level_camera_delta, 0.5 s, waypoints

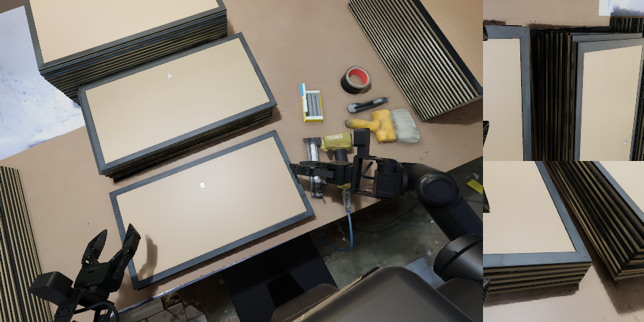R 173 712 163, -73 62 29, 68 68 27, 63. L -334 653 -23, -7 57 82, 96 -19 21, 74. Camera 803, 0 97 24, 100 0 0

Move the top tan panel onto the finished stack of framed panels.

R497505499501501500480 L476511483507495479482
